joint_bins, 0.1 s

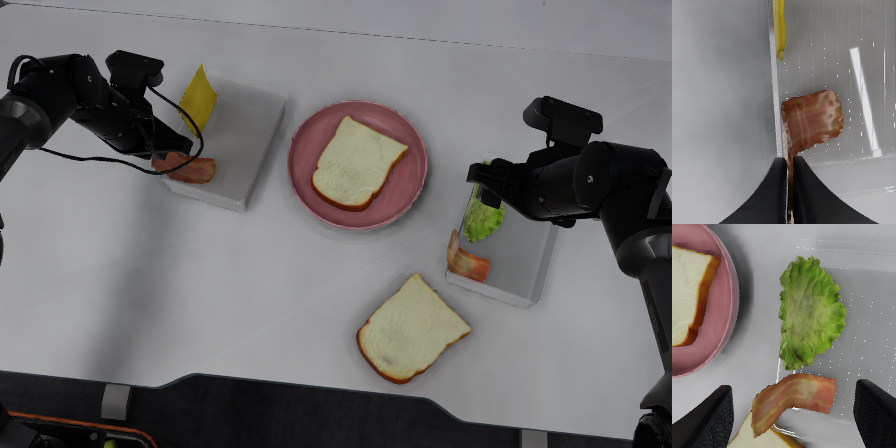R joints 8 93 -69 12 51 8, 367 -224 167, 30 23 -93, -8 -96 -26, 64. L joints 0 115 -81 -15 51 20, 425 244 86, 17 -20 -96, -25 -96 15, 2. Camera 7 -50 923, 37 4 -93, 11 -99 0

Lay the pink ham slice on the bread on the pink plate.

128 128 128 128 128 128 165 128 125 124 129 134 126 0
